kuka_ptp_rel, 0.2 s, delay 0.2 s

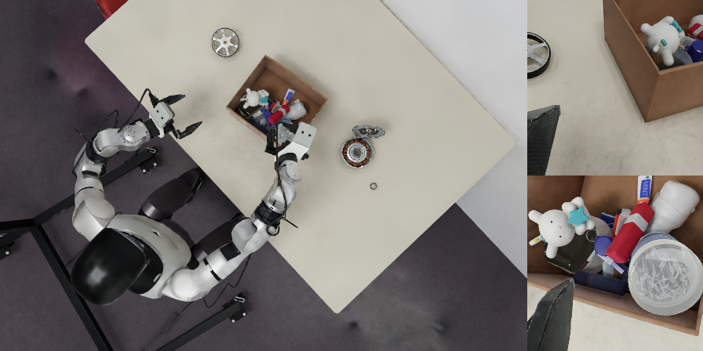R joints -85 -29 16 60 46 70 15, 457 -104 172, 60 43 -67, 28 -90 -33, 78. L joints -27 48 4 -27 -75 64 22, 355 144 168, 86 -34 -39, -36 -93 3, 82. Camera 295 -150 1186, 4 3 -100, 60 -80 0

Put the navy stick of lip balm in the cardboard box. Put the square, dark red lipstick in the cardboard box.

R: PTP_REL {A1 0.86, A2 -6.07, A3 4.87, A4 -0.46, A5 -0.45, A6 3.02, A7 11.00}
R: GRIP(82.4)
L: GRIP(82.3)
